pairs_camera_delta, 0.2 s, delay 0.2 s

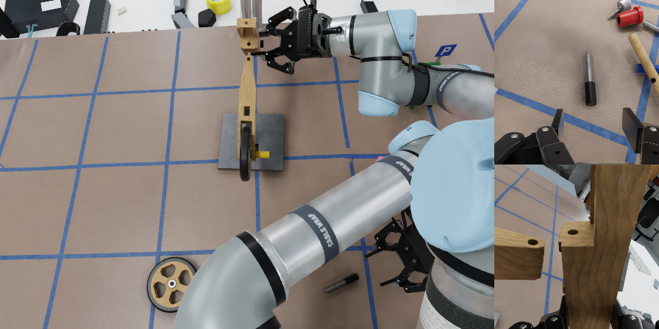R 22 -275 756, -87 -10 48, 2 -99 -16, 38. L 276 221 700, -56 54 63, -37 -84 39, 58. Camera 801, -6 -41 -91

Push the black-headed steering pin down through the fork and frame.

R: position x=+0 y=+0 z=+0 grip=-38 | L: position x=-18 y=+13 z=+16 rotation rx=+0.0 ry=-0.1 rz=-1.2 grip=-29
